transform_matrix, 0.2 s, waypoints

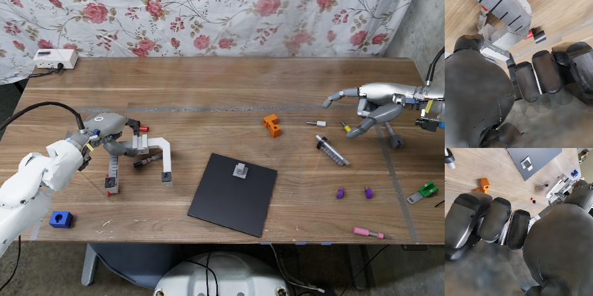R 493 -285 262, -32 66 -68, -95 -22 23, 95, tips -64 -101 238, -68 -215 238, -18 -133 139, 0 -134 138, 15 -145 126. L 546 245 104, 12 -23 -97, 99 12 10, 40, tips -64 140 220, -66 192 221, -27 150 121, -12 153 121, 8 162 108. Camera 32 1 866, 55 -1 -84, -1 -100 0
right matrix: -0.008 -0.948 -0.317 0.493 -0.715 -0.216 0.665 -0.285 -0.699 0.232 -0.676 0.262; gripper: 0.095; thumb: -0.064 -0.101 0.238; index: -0.068 -0.215 0.238; middle: -0.018 -0.133 0.139; ring: 0.000 -0.134 0.138; little: 0.015 -0.145 0.126
left matrix: -0.095 0.988 0.123 0.546 0.966 0.121 -0.227 0.245 -0.240 0.098 -0.966 0.104; gripper: 0.040; thumb: -0.064 0.140 0.220; index: -0.066 0.192 0.221; middle: -0.027 0.150 0.121; ring: -0.012 0.153 0.121; little: 0.008 0.162 0.108

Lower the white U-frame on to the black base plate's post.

right matrix: -0.007 -0.948 -0.318 0.493 -0.715 -0.217 0.665 -0.285 -0.699 0.232 -0.676 0.262
left matrix: -0.043 0.995 0.093 0.540 0.970 0.064 -0.235 0.207 -0.239 0.080 -0.968 0.104; gripper: 0.000; index: -0.066 0.191 0.221
